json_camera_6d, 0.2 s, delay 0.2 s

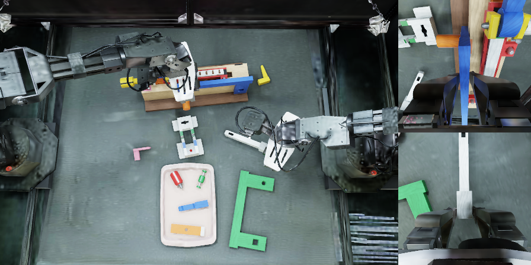R 197 47 958, -15 21 97, 45 -85 26, 21. L -9 -128 943, 23 21 95, -12 -96 25, 12. Camera 993, 1 -25 -97
{"right": {"position": [0.197, 0.047, 0.958], "rotation": [-0.879, -0.477, -0.028, 0.454, -0.853, 0.259], "gripper": 0.021}, "left": {"position": [-0.009, -0.128, 0.943], "rotation": [-0.966, 0.167, 0.198, -0.116, -0.962, 0.246], "gripper": 0.012}}

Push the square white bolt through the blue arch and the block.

{"right": {"position": [0.178, 0.041, 0.957], "rotation": [-0.702, -0.712, 0.013, 0.706, -0.692, 0.150], "gripper": 0.000}, "left": {"position": [-0.010, -0.128, 0.943], "rotation": [-0.966, 0.167, 0.198, -0.116, -0.962, 0.246], "gripper": 0.000}}
